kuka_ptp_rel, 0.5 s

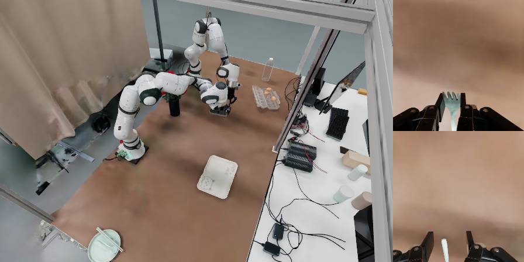R joints 29 23 13 -100 8 131 116, 506 -49 231, -1 24 -97, -99 -16 -3, 50. L joints -15 16 -20 -128 -32 157 -108, 492 158 145, 9 -40 -91, 97 23 -1, 25. Camera 842 -1157 1378, -29 58 -76, 90 44 0

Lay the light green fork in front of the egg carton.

R: PTP_REL {A1 -1.32, A2 -1.79, A3 -0.03, A4 -1.04, A5 0.41, A6 -1.18, A7 -1.39}
R: GRIP(52.9)
L: PTP_REL {A1 7.73, A2 -7.17, A3 5.18, A4 -7.48, A5 -4.00, A6 -3.32, A7 9.40}
L: GRIP(0.0)
